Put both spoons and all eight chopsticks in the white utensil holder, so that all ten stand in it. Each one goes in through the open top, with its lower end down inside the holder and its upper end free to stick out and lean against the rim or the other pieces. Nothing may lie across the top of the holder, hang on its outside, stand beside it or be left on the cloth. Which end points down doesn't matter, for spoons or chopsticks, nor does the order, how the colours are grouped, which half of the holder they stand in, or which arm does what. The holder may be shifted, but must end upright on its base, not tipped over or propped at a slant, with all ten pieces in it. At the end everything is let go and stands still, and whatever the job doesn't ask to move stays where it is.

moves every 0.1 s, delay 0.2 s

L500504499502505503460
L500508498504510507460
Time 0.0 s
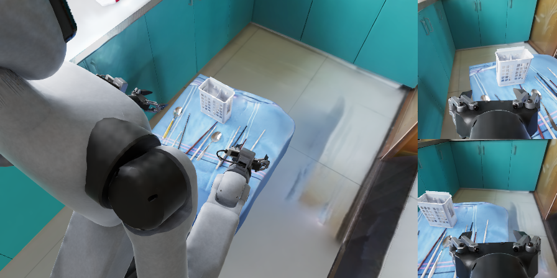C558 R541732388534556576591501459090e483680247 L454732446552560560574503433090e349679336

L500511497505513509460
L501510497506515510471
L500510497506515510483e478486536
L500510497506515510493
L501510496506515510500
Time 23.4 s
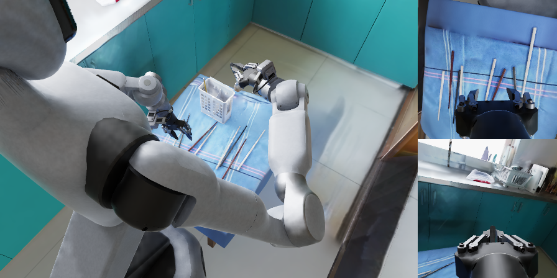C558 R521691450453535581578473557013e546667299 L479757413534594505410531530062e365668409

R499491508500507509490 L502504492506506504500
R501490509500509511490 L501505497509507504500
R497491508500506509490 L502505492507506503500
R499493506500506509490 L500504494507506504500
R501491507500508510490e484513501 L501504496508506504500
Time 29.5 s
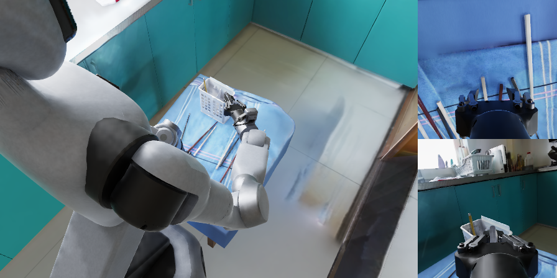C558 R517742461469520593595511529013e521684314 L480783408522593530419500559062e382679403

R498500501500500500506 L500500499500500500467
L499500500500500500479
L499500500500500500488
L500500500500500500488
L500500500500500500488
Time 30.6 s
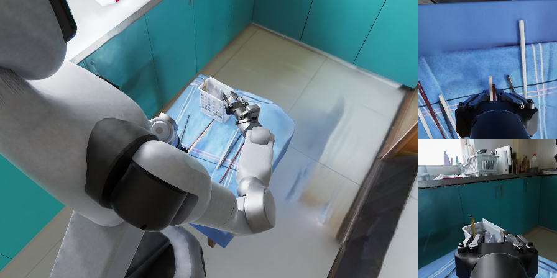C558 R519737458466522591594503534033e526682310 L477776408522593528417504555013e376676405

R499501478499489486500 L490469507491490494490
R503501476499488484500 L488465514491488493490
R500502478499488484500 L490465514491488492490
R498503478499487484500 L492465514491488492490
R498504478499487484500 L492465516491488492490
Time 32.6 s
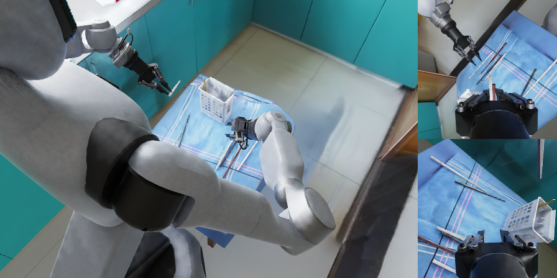C558 R518750420460577549504448585033e551662297 L467712438567574490428560465013e336643409

R498506486498488486500 L506471527488493490490
R498507486498488486500 L508471527488492490490
R498507487499488486500 L508473527487493491490
R498506487499488486500 L510472526486494490490
R497506487498488486500 L510473528486493490490
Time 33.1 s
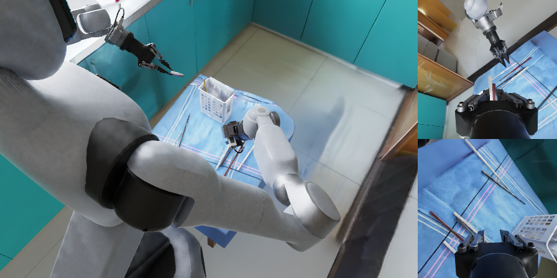C558 R517754413472587540473453584033e553659299 L470698448580558483444560442013e338643409

R497506489498488486500 L510474527486493490490
R496506490498487487500 L510475525486494490490
R495506491498487487500 L509478523485494491490
R496507491499488487500 L509479523485494491490
R494507492499488487500 L509481521485494491490
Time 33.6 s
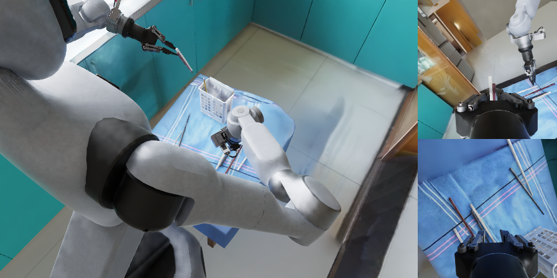C558 R517757407487594532444466576033e553658302 L476685460591537479462550422013e344649412

R496507491498488487500 L508484518485495492490
R496503496499492493500 L504491511491497495490
R497503496499493493500 L504492511491497495490
R500504496499492490500 L504490511488496494490
R495504496499492492500 L504493509490497495490
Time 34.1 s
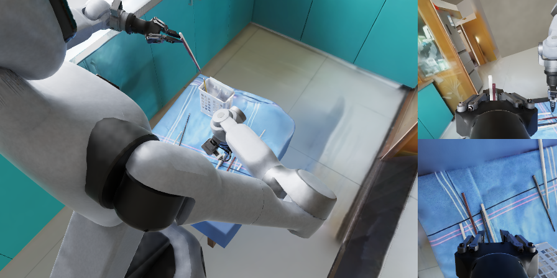C558 R516760404500596529426480564033e553658305 L479677467596520480474534410013e351655413

R497503497500493493500e496505503 L502494507491497495490
R499503497500493492500e496505503 L503495507490497495490
R495505496499493493500 L503496507489497496490
R496504497499494495500 L502497505492498497490
R498505497499495495500 L501496505493498497490
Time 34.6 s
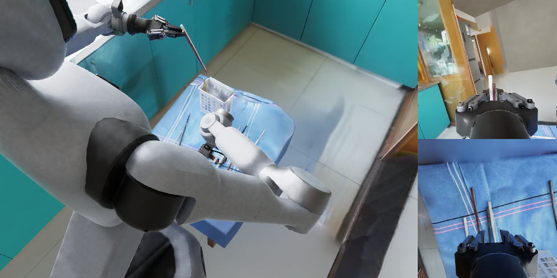C558 R516762403511595530416493554033e551659308 L481674471598507482481518403013e354659412

R499505497499494493500 L501496506491498496490
R497504498499495495500 L501497504494498497490
R499502499 L501500502
R502500500
R502500500 L500498501
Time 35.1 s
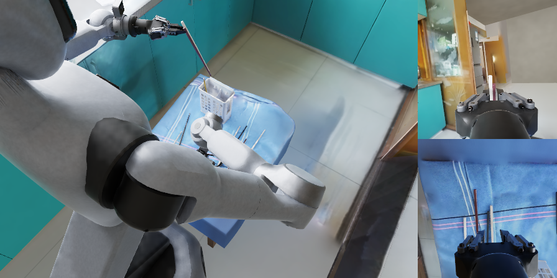C558 R513764402516594530411500546033e550661311 L482673473599500485485507401013e356661411

R502500499 L500498501
R502500499 L500498501
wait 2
R501504500 L505506500500500502490
R501508499 L509512501499500504490
R499511499 L514520501499500507490
R497512499500501500500 L517526502499500508490
R498511499 L519529501498500508490
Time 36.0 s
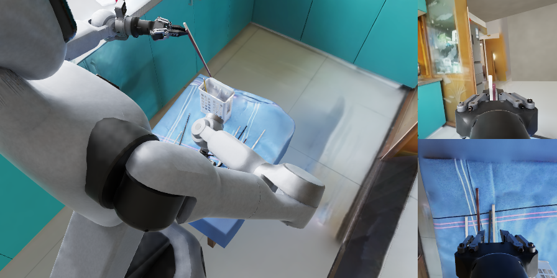C558 R515765402517594530411502546033e550661311 L483674473599502485485506401013e357661411

R498511499 L519532502498500509490
R499511499 L517533502499500508490
R497511499500501501500 L516532502499500507490
R498511498 L514533501498500507490
R498511499 L513532502499500506490
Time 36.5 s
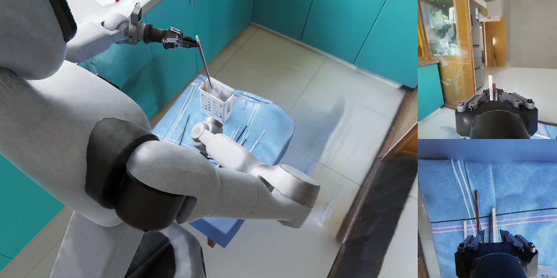C558 R515770402518594530412502547033e548663312 L493691474597517485484501401013e365663414

R498511499 L511530502499500505490
R498510499 L510530502499500505490
R498510499 L508528501500500504490
R498510499 L506526501500500503490
R497510499 L504524501
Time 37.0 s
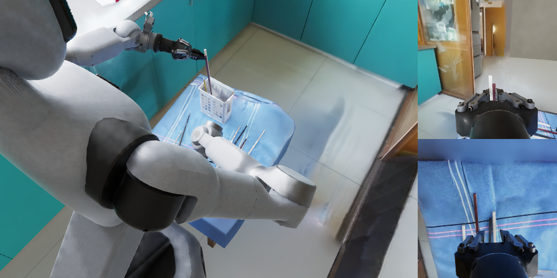C558 R515775402518594530412502547033e546664312 L499706474595526484484498401013e374665416

R498510499 L502522501
R498507500 L501514500
R498506500 L500512500
R498507500 L500512500
R498507499 L499512499
